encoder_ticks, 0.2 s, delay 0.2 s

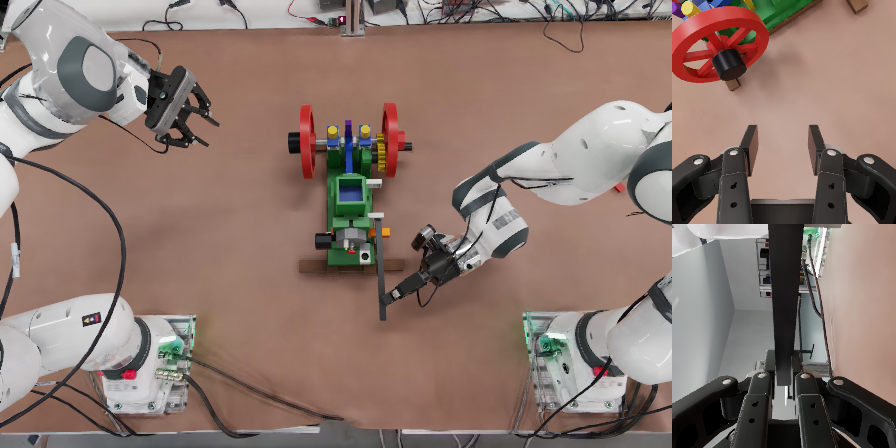R joints 22 29 21 -150 100 101 -90, 88 -63 126, -51 86 0, 3 1 -100, 14. L joints 16 -21 -28 -139 -41 118 131, 423 320 300, -1 -42 -91, -86 47 -21, 43. Camera -47 30 1042, 33 2 -94, -1 -100 -3
2295,2373,2292,336,3188,3195,1021,14,2233,1806,1733,468,1584,3388,3536,43

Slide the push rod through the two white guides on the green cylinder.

2286,2375,2287,348,3176,3187,1047,0,2233,1806,1733,468,1584,3388,3536,43
